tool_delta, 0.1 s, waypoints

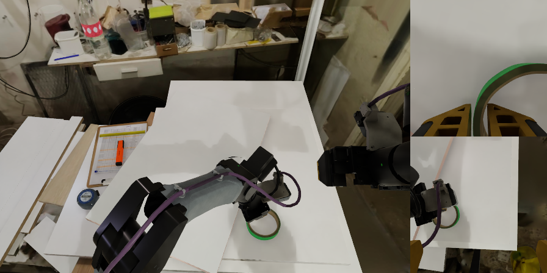R 274 408 264, -1 88 47, 100 2 -2, 93. L 145 685 321, 39 91 11, 28 0 -96, 9. Camera 712, 0 76 65, 100 1 0

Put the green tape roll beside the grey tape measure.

R500500500 L501500484500500500492
